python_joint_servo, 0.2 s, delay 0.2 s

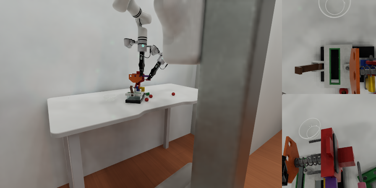R joints 33 90 -115 -76 82 59 -16, 373 -91 128, 17 57 -81, 63 -69 -35, 11. L joints -97 -99 -27 -56 -100 78 72, 311 22 172, -7 7 -100, 67 -73 -10, 5. Camera -428 576 273, 78 -58 -24, -60 -80 0
right.servo_j([0.581, 1.568, -2.004, -1.330, 1.425, 1.033, -0.283])
right.gripper.move(0.011)
left.servo_j([-1.687, -1.724, -0.473, -0.975, -1.741, 1.364, 1.254])
left.gripper.move(0.005)

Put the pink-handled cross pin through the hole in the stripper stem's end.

right.gripper.move(0.000)
left.servo_j([-1.702, -1.750, -0.478, -0.920, -1.746, 1.370, 1.281])
left.gripper.move(0.000)
